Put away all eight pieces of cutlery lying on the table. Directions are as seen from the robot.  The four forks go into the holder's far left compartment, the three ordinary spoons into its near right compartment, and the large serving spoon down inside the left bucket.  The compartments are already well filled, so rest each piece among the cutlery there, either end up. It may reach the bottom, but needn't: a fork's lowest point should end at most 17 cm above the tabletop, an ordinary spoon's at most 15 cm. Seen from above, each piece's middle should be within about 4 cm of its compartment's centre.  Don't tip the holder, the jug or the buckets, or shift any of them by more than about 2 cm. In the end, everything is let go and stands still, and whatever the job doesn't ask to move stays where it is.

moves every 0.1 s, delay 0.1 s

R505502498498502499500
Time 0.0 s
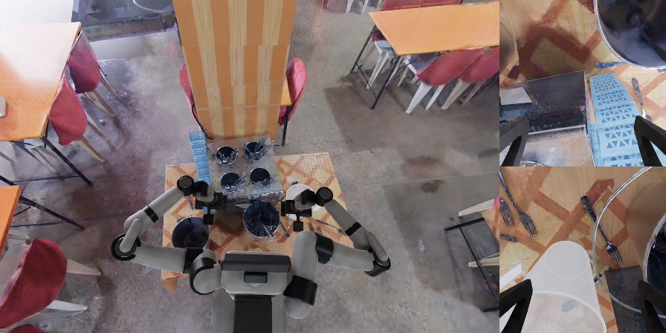C560 R558799358501600500400501504089e615739296 L464785361499600501400499501089e404724302

R509504496496505499500
R513506494495506499500e504478500
R514507494495506499500e504475501
R515505496495506498500
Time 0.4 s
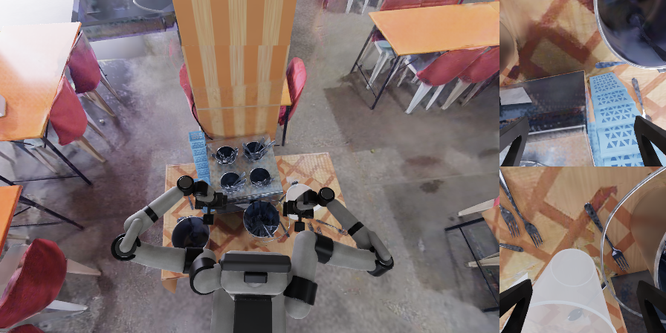C560 R561800356500600494400501509089e615735296 L464785361499600501400499501089e404724302

R512502500497505498500
R509503496497505499500
R510505494496506498500e501483501
R512506493496506498500e500482501
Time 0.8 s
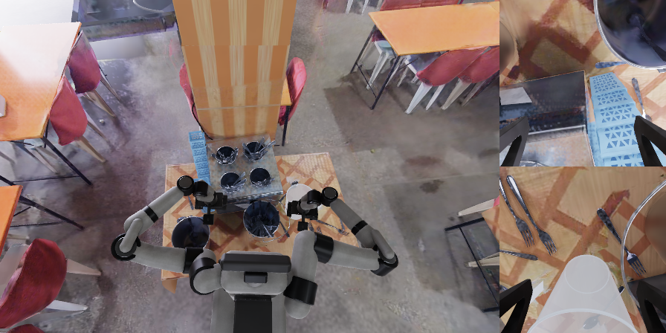C560 R566801355503599489401504516089e616730295 L464785361499600501400499501089e404724302

R514504496497506497500
R515501500498506497500
R512504496497506498500
R512505495497505498485
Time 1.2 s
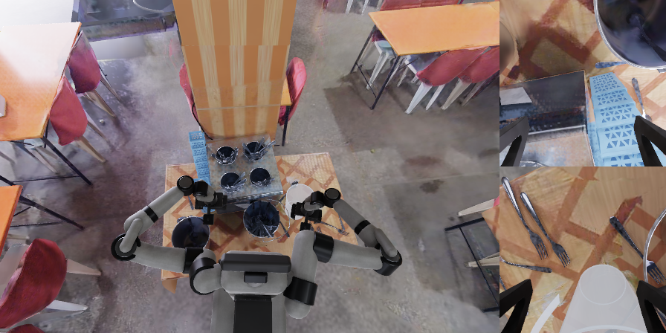C560 R572803352505599484403509523089e617724295 L464785361499600501400499501089e404724302

R512505495498504497485
R512506495498505497492
R512506494498505498500e499488499
R513507494499504498500e499487499
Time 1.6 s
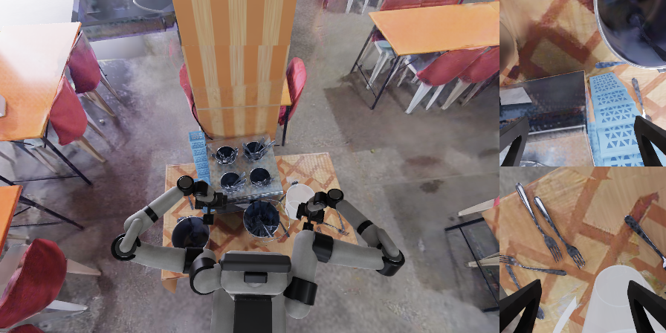C560 R577805351507598481405513528073e617721294 L464785361499600501400499501089e404724302

R515504499500504496500
R515501501501504496500
R512504498500504498500
R512505498501502498482
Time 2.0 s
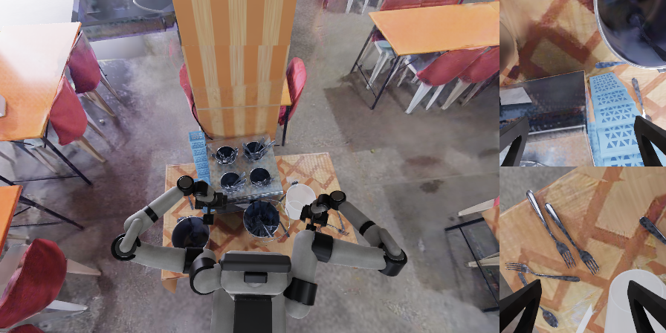C560 R582806349510597479407516533073e617717294 L464785361499600501400499501089e404724302

R513506499502501498482
R514507498502501498490
R515507498502501498500
R515507498502501497500
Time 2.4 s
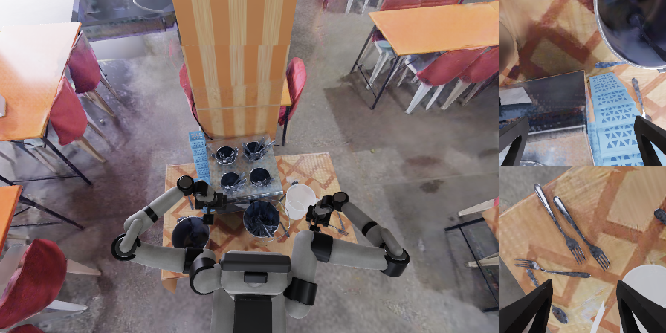C560 R587807349512598482408518535054e617714293 L464785361499600501400499501089e404724302

R515507498502501497500
R513508498502501498500
R513508499503500499482
R514508501504499499482
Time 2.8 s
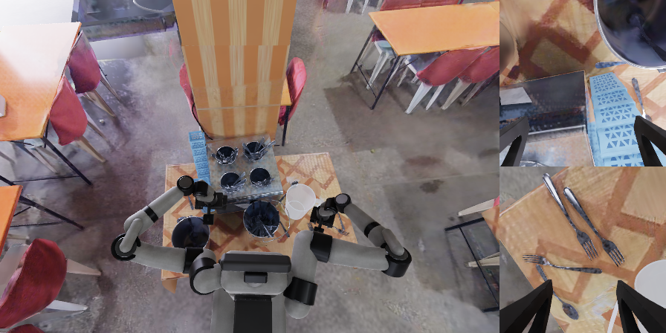C560 R593809349515598486409519536050e616711292 L464785361499600501400499501089e404724302

R515507501504499499490
R514508501504499499500
R514508501504498499500
R512508500503498499500
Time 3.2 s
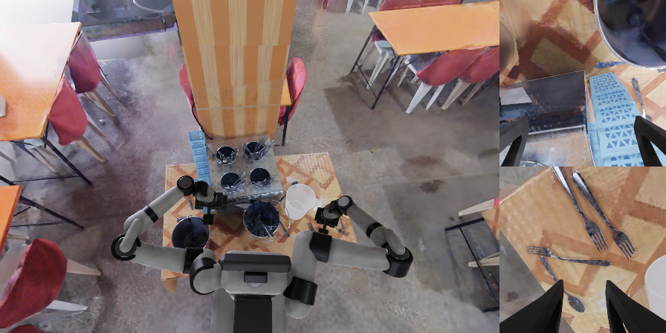C560 R599811351517598492408518535035e616708292 L464785361499600501400499501089e404724302

R512508501504498499492
R512508502505497500492
R513508502505496500495
R513509503505497500500
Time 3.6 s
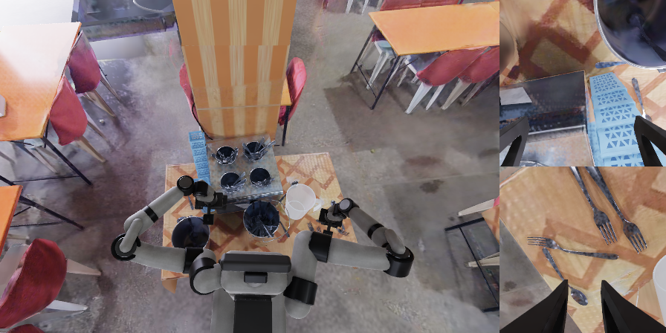C560 R604813352518598500407517532028e616706291 L464785361499600501400499501089e404724302

R513509503505497500500
R510508501504497500500
R510508502504497501500
R510509503505496501500
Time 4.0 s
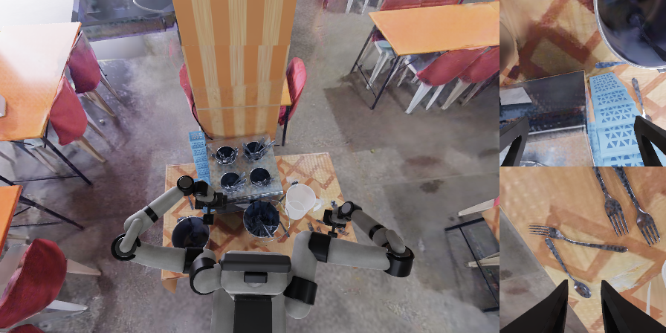C560 R609815354518598507405515528027e615705291 L464785361499600501400499501089e404724302

R512510503506495500500
R511510502505495501500
R511510503505495501500
R508508502504497501500
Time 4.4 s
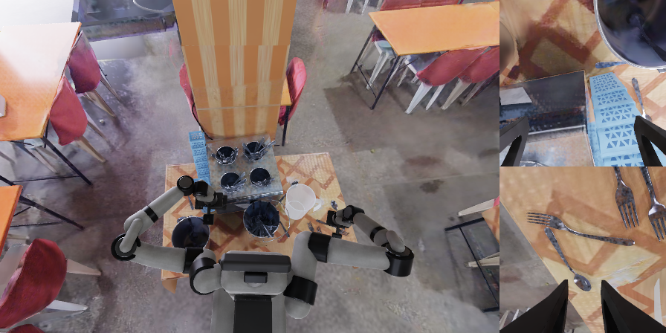C560 R614818356516597517403512523027e615705291 L464785361499600501400499501089e404724302

R506509501504496501500
R507510503505495501500
R511511504506494501500
R510512503506494501500
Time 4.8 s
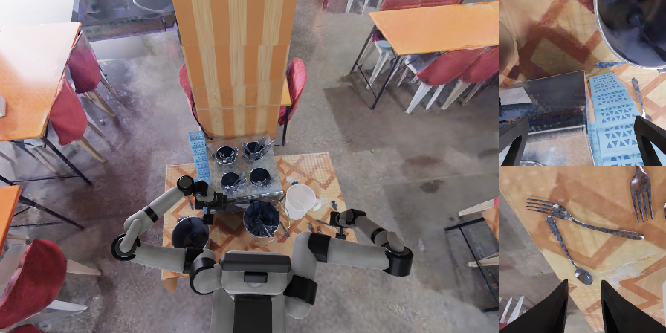C560 R617820358514596525402510517027e615706292 L464785361499600501400499501089e404724302

R508510501504495501500
R506511501504494501500
R507512504506493501500
R508513503506493502500
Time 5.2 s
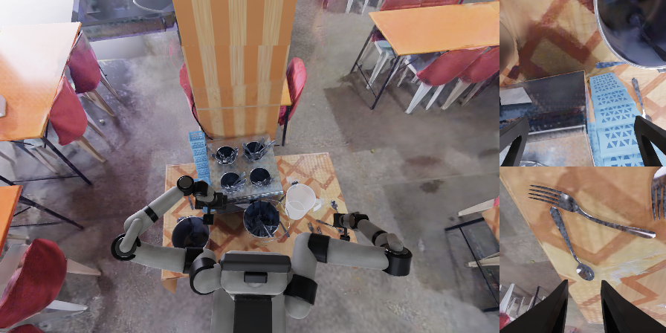C560 R622823360512594533401509510027e616708292 L464785361499600501400499501089e404724302

R507514503506493502500
R502510503504495502500
R500511502504495501500
R501511504506493501500
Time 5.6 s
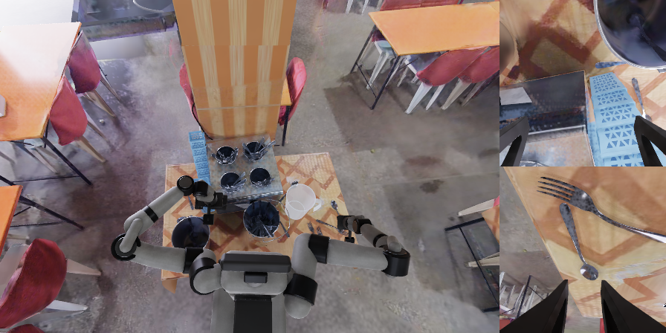C560 R626827361508591540400508502027e616712292 L464785361499600501400499501089e404724302

R504513503505493501500
R502514501504494502500
R501511503505494502500
R499509500503496501500
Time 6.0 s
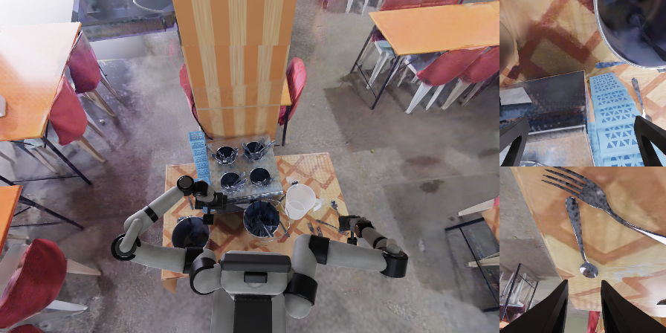C560 R628830363504588547401508493027e617717291 L464785361499600501400499501089e404724302

R498509499502497501500
R498509502502497501500
R499510501502497501500
R498510499502497501500
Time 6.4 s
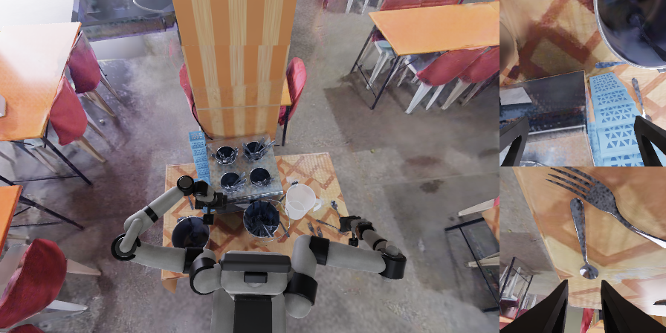C560 R630832363502587549401509489027e617720291 L464785361499600501400499501089e404724302

R497510499502498501500
R498508500501498501500
R497507500502498501500
R498508500502498501500
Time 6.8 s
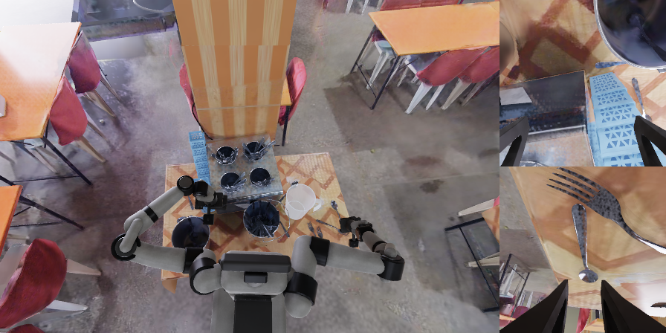C560 R630834363501586551401509487027e618724290 L464785361499600501400499501089e404724302

R498509499501498501500
R497508499501498501500
R497506499
R497506499501498501500
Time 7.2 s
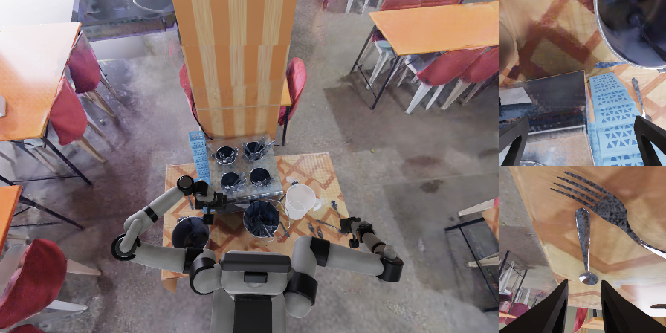C560 R631836363500585552402509485027e618726289 L464785361499600501400499501089e404724302

R497507500502497501500
R498508500502498501500
R497509499501498501500
R497508499
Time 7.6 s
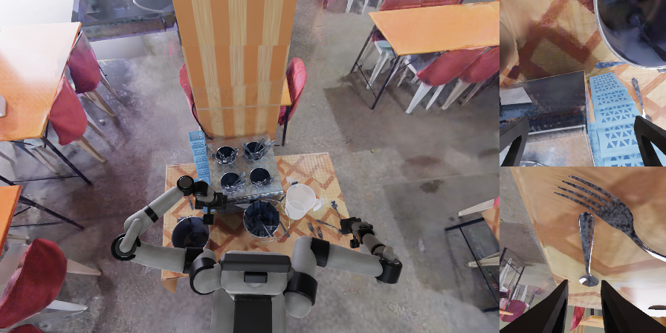C560 R632838364499584554402510482027e618729289 L464785361499600501400499501089e404724302

R497505499
R497504498
R496503499
R496503499
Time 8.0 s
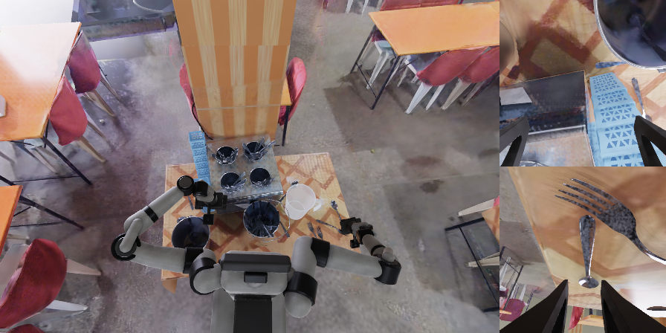C560 R632838364498584554402510482027e618730288 L464785361499600501400499501089e404724302

R496503499
R496503499
R496503499
R497502498
R498501499
hold
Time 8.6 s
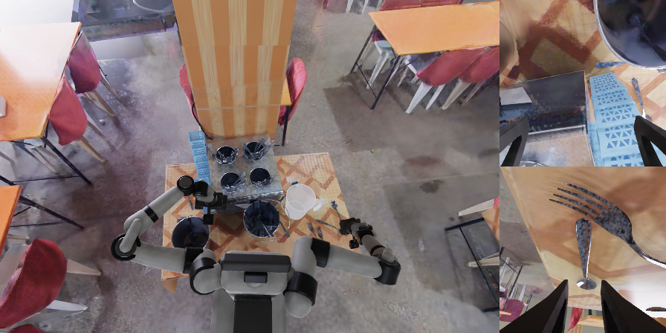C560 R631839364498584554402509482027e617731288 L464785361499600501400499501089e404724302

hold
R500506499
R501512499
R501512499
R500513497
R501513499500501501500
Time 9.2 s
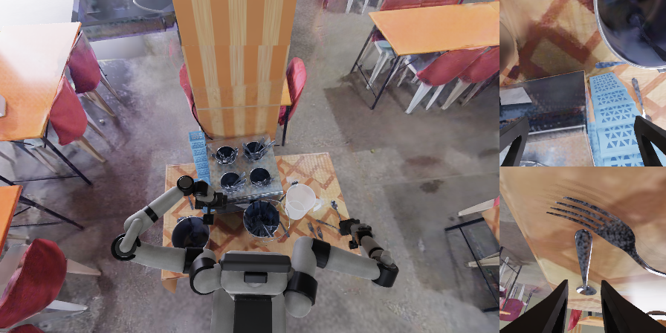C560 R631842364497584555402509481027e617736287 L464785361499600501400499501089e404724302

R501510499
R499509498
R500508499
R501506500
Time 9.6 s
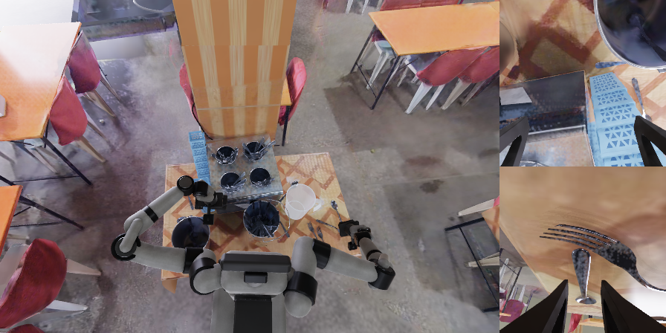C560 R632846363497584555402509482027e616740286 L464785361499600501400499501089e404724302

R500505500
R500503501
R501502501
R500501502500500500472
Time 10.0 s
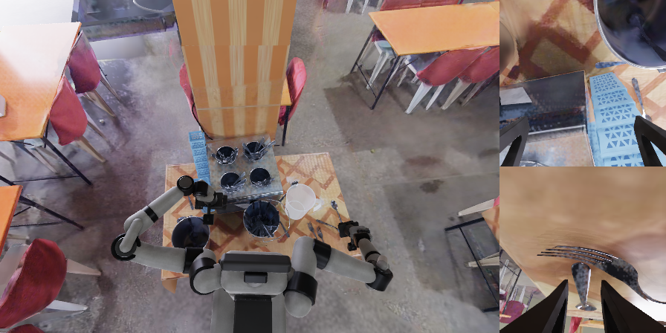C560 R632848363497584555402508482027e615743285 L464785361499600501400499501089e404724302

R501500501500500499472
R501499501500500499486
R501499501500501500489
R501499501501501500489
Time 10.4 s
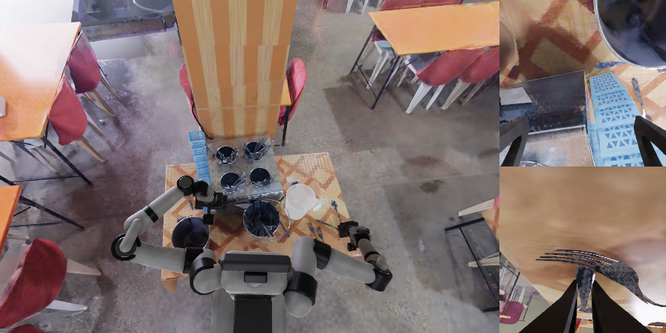C560 R632849363497584554402508482012e615743285 L464785361499600501400499501089e404724302

R501499501500500500489
R501493501
R500487502
R501483501
R502483501
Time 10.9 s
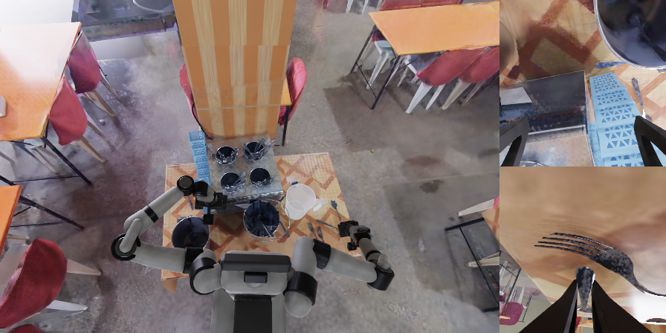C560 R631846363496584554402507482012e616740285 L464785361499600501400499501089e404724302

R502483500
R501483501
R502485502
R502489504
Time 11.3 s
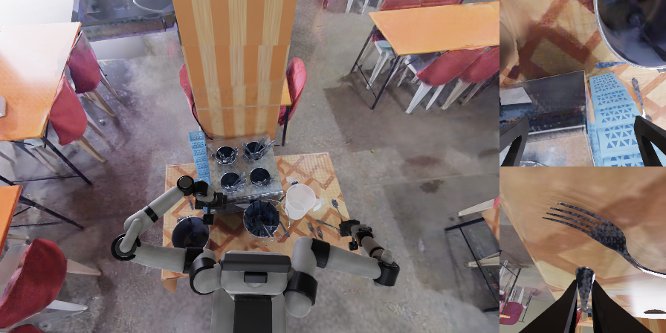C560 R631841362496584554402507482012e617733287 L464785361499600501400499501089e404724302

R502494504
R501498502
R500498502
R500498502
R501498502
R501498502
R501498502
R501498502
R501498502
R501498502
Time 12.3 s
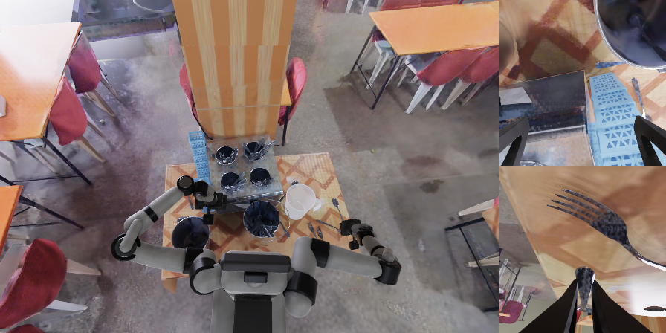C560 R631839362496584554402508481011e618730288 L464785361499600501400499501089e404724302

R501498502
R501498502
R501499501
hold
